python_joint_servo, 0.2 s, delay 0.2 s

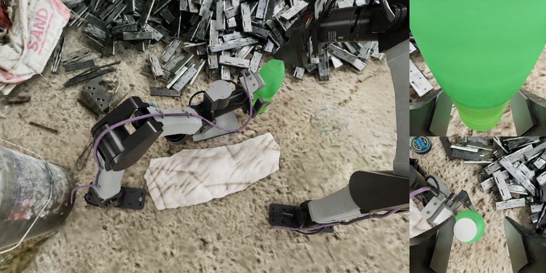R joints 7 103 117 -63 -47 -43, 402 -152 322, 36 78 -51, 92 -39 5, 66. L joints -47 125 70 50 12 1, 382 -152 113, 51 -86 -8, -86 -51 -1, 72. Camera 38 -16 718, 28 6 -96, 11 -99 -3
right.servo_j([0.127, 1.793, 2.044, -1.097, -0.815, -0.743])
right.gripper.move(0.066)
left.servo_j([-0.821, 2.189, 1.227, 0.881, 0.212, 0.020])
left.gripper.move(0.072)

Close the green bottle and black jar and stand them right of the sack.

right.servo_j([0.112, 1.964, 2.274, -1.440, -0.971, -1.040])
right.gripper.move(0.026)
left.servo_j([-0.821, 2.189, 1.227, 0.882, 0.210, 0.017])
left.gripper.move(0.058)
